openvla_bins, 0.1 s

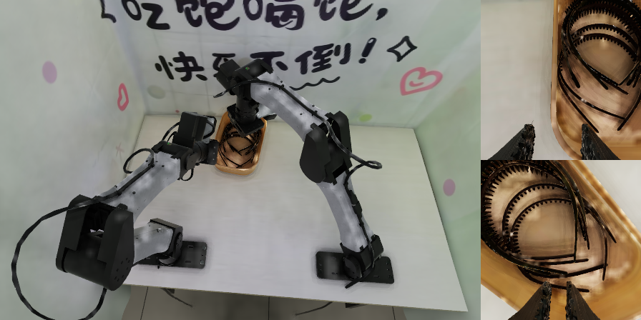R 8 -83 889, -6 45 89, 53 77 -35, 14. L -94 -34 866, 21 -12 97, 97 15 -19, 34. Camera 824, 1 -51 -86

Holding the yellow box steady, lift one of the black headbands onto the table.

128 129 128 128 128 128 35 128 128 128 128 128 128 92
